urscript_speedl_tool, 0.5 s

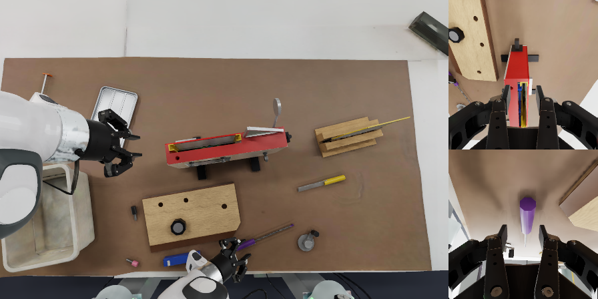R 92 853 -230, 66 72 24, -36 2 93, 47. L -193 548 80, 30 95 5, -15 0 99, 38. Camera 885, 2 99 13, 100 -3 0

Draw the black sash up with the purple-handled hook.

speedl(in_tool([0.003, 0.000, 0.003, 0.00, 0.00, 0.00]), a=5) # right
rq_move(117) # right
speedl(in_tool([0.000, 0.000, 0.000, 0.00, 0.00, 0.00]), a=5) # left
rq_move(144) # left
